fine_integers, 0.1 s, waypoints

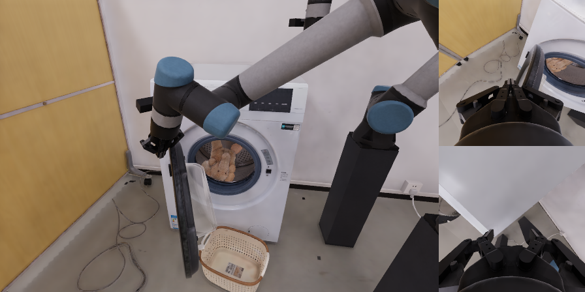R 321 -248 902, -2 0 -100, -66 -75 1, 85. L 786 124 694, 36 -32 -88, -66 -75 0, 1. Camera 528 641 1018, 13 -87 -48, -99 -15 0
32050,-24798,90225,29387,-10998,-241,8496,78589,12362,69364,26968,-10269,6885,139

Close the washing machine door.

32047,-24796,90218,29387,-10998,-244,8496,72253,10998,68938,26017,-11542,6929,28
